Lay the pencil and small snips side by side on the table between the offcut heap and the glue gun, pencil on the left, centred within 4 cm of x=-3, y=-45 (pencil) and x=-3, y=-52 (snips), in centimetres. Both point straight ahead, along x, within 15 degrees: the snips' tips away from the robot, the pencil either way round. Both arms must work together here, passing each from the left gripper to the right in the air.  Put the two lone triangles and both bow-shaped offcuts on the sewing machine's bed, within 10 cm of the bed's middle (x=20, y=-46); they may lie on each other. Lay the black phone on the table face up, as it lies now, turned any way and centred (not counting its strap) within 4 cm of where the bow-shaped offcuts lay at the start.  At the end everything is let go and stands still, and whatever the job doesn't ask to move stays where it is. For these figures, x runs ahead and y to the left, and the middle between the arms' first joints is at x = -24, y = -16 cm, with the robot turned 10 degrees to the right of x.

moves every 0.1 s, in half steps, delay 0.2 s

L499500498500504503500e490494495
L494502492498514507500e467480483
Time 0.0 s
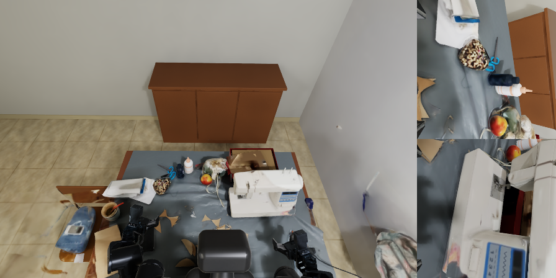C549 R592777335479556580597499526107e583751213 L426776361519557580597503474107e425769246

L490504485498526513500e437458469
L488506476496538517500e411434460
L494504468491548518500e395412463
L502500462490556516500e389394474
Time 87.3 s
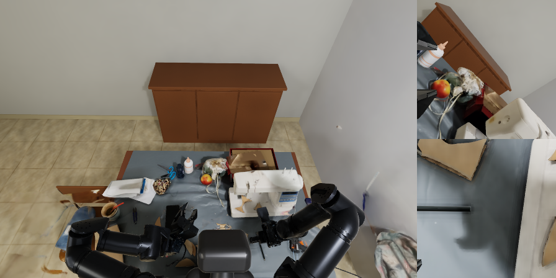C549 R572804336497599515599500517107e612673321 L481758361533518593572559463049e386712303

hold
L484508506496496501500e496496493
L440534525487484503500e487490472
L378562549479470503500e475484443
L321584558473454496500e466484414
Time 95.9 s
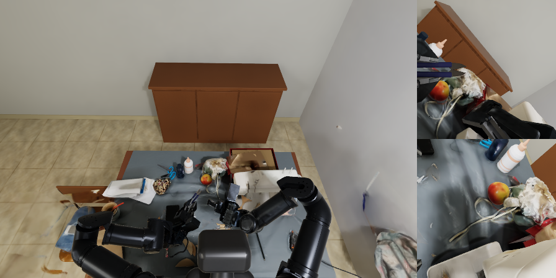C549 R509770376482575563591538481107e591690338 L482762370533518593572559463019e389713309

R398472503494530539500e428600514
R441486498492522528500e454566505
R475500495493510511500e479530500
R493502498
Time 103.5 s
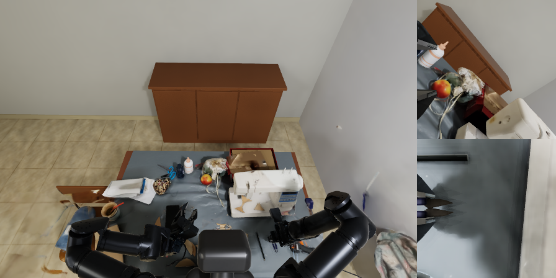C549 R590814338498599515599500514024e622680315 L480759361533518593572559463050e386712303

R499508496500500500514
R500502500500502500512
hold
hold
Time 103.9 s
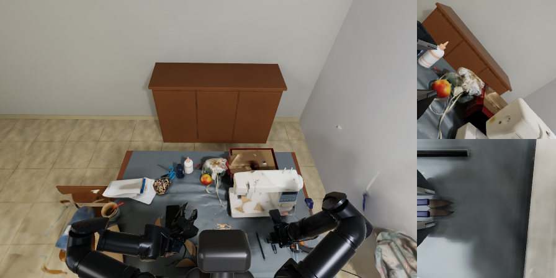C549 R590816338498599515599500513036e622682316 L480759361533518593572559463050e386712303

hold
hold
R499488498500500500524
R500476500500500500524
R500468500500500500517
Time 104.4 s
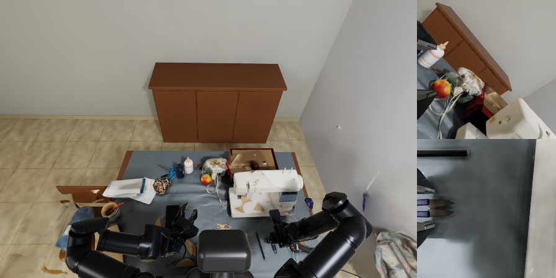C549 R590815338498599515599500513043e622682316 L480759361533518593572559463050e386712303

R501468502500500500505
R500468500
R500466500
R498466501
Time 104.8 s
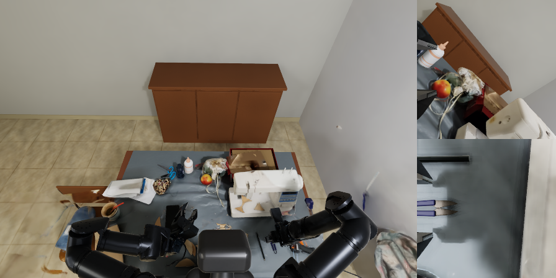C549 R590809338498599515599500513060e622676313 L480759361533518593572559463050e386712303

R500466503
R498480501
R500492500
hold
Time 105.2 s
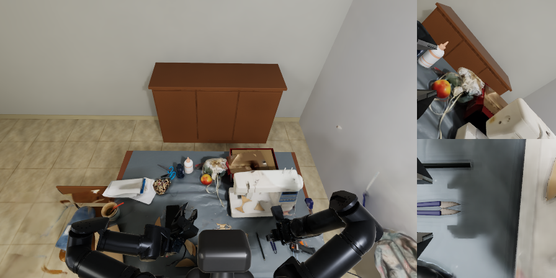C549 R590804338498599515599500513060e622673311 L480759361533518593572559463050e386712303

hold
hold
hold
hold
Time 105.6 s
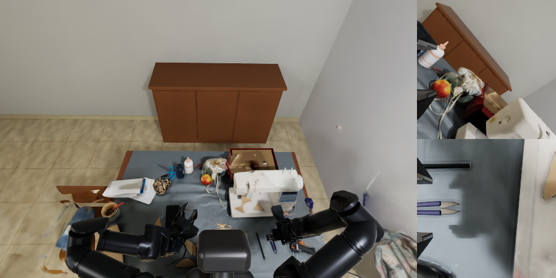C549 R590804338498599515599500513060e622672311 L481759361533518593572559463050e386712303

hold
hold
hold
hold
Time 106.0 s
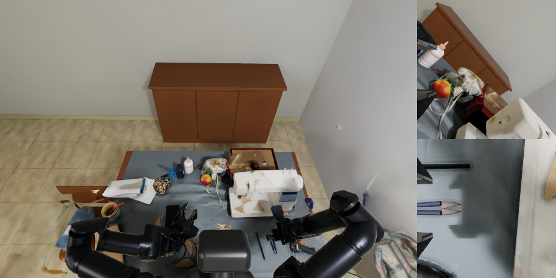C549 R590804338498599515599500513060e622672310 L481759361533518593572559463050e386712303

hold
hold
hold
hold
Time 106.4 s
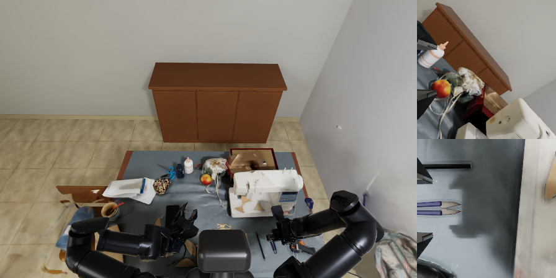C549 R590804338498599515599500513060e622672310 L481759361533518593572559463050e386712303

done
